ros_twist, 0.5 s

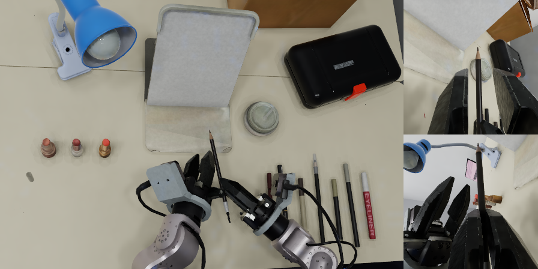R 299 -26 88, 65 76 0, 16 -14 -98, 6. L 335 20 117, 89 -32 -32, 5 -63 77, 24. Camera 142 206 874, 29 -23 -93, -2 -97 23

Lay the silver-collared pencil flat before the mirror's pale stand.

right_twist: {linear: {x: 0.000, y: 0.000, z: 0.000}, angular: {x: 0.00, y: 0.00, z: 0.00}}
right_gripper: {position: 0.000}
left_twist: {linear: {x: 0.010, y: -0.031, z: -0.025}, angular: {x: 0.00, y: 0.00, z: 0.00}}
left_gripper: {position: 0.024}
